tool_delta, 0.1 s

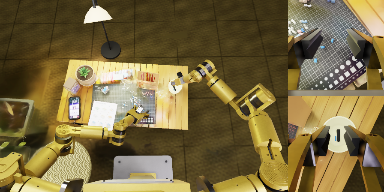R 193 1253 543, -12 94 32, 94 0 34, 25. L -18 1337 381, 32 82 47, 83 0 -56, 44. Camera 1379, -1 94 34, 100 2 0

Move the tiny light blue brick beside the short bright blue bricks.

R500500500500500500501 L499493500502500498501
